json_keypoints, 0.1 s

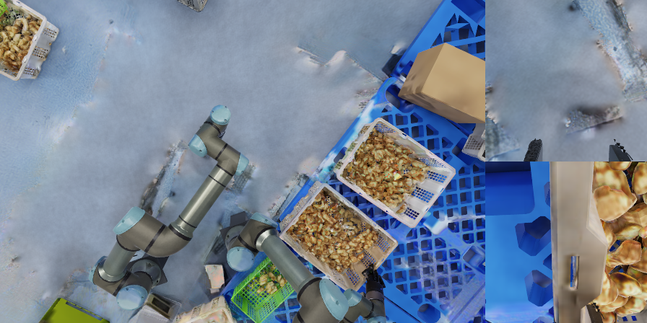R -364 -821 310, 24 -42 -88, 86 50 0, 16. L 498 -290 346, -30 33 -90, 89 44 -13, 49. Camera 549 -442 1749, -13 3 -99, -34 -94 1
{"right": {"points": [-392.9, -771.2, 415.2, -379.1, -830.2, 310.1, -348.2, -812.2, 310.1]}, "left": {"points": [533.9, -329.3, 453.9, 528.8, -275.0, 341.7, 467.9, -305.2, 350.8]}}

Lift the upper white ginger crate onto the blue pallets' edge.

{"right": {"points": [-397.2, -773.2, 417.1, -377.4, -828.6, 312.1, -360.1, -818.5, 311.9]}, "left": {"points": [534.0, -329.3, 453.8, 528.7, -275.0, 341.6, 467.9, -305.1, 350.8]}}
